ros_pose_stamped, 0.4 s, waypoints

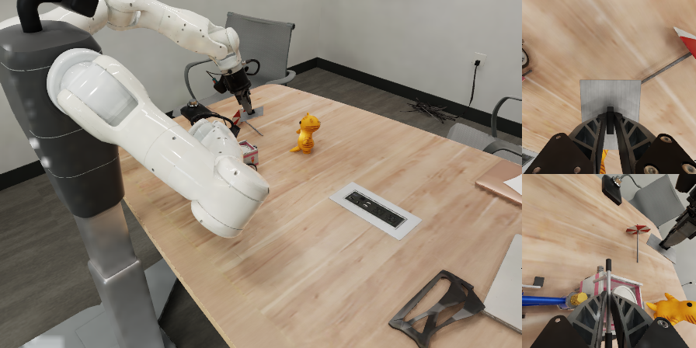R 383 -54 114, 61 53 -59, 75 -14 65, 5. L 588 68 134, 26 -22 -94, 71 70 3, 8. Camera -241 -856 752, 56 59 -58, 72 -69 0
right_pose: {position: {x: 0.3825, y: -0.0543, z: 0.1141}, orientation: {x: 0.605, y: 0.655, z: 0.450, w: 0.047}}
right_gripper: {position: 0.0048}
left_pose: {position: {x: 0.5881, y: 0.0677, z: 0.1339}, orientation: {x: 0.381, y: 0.908, z: -0.053, w: 0.165}}
left_gripper: {position: 0.0078}

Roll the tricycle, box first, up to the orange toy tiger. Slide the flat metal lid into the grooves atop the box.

right_pose: {position: {x: 0.3817, y: -0.0554, z: 0.1135}, orientation: {x: 0.612, y: 0.650, z: 0.448, w: 0.046}}
right_gripper: {position: 0.0000}
left_pose: {position: {x: 0.5822, y: 0.0180, z: 0.1339}, orientation: {x: 0.281, y: 0.949, z: -0.046, w: 0.136}}
left_gripper: {position: 0.0000}
